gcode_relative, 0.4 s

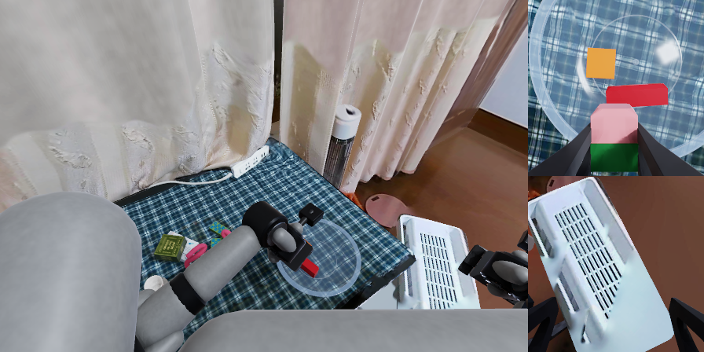R 315 -445 107, 43 -45 -79, -72 -69 0, 89. L 389 -10 83, 27 -30 -92, -72 -69 1, 31. Base. Camera 65 60 681, 71 1 -71, 0 -100 -1

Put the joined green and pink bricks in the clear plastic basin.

T2 G91 G1 X17.9 Y-51.7 Z-0.8 A0.8 B-1.4 C0.5 S0.0
